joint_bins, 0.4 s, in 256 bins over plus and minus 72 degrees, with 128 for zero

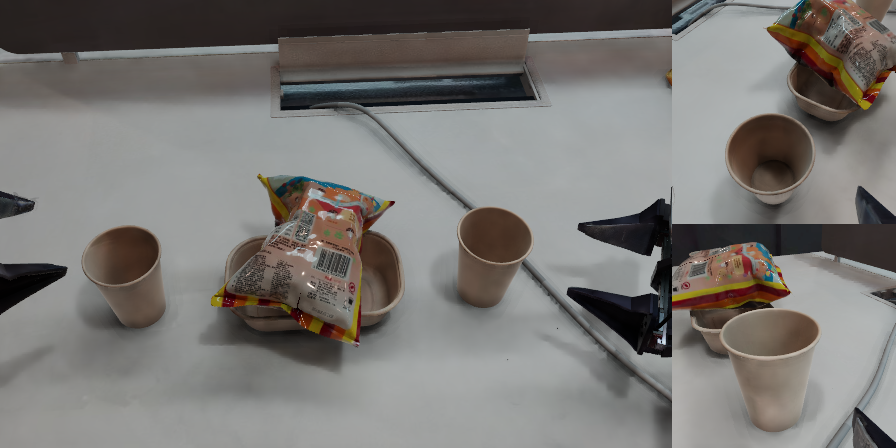R joints -17 109 39 37 -81 -35, 366 -240 90, 41 91 -10, 91 -41 -1, 87. L joints 19 92 66 -44 59 69, 366 275 161, 43 -75 -50, -87 -50 1, 87. Camera -40 34 626, 66 -4 -75, -6 -100 0

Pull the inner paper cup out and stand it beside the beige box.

done
